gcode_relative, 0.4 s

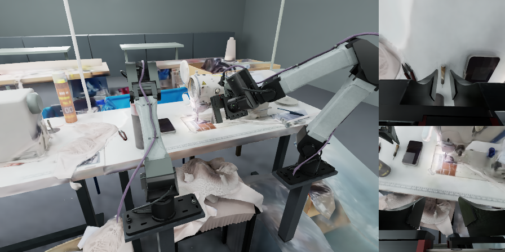R 275 -69 125, 86 12 -49, 15 -99 2, 86. L 541 214 34, 37 0 -93, 4 -100 1, 30. Camera -394 322 480, 83 -31 -46, -35 -94 0

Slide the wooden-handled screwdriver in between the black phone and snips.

T1 G91 G1 X0.0 Y0.0 Z0.0 A0.0 B0.0 C0.0 S87.0
T2 G91 G1 X0.6 Y0.4 Z-1.0 A0.1 B0.0 C0.0 S30.8
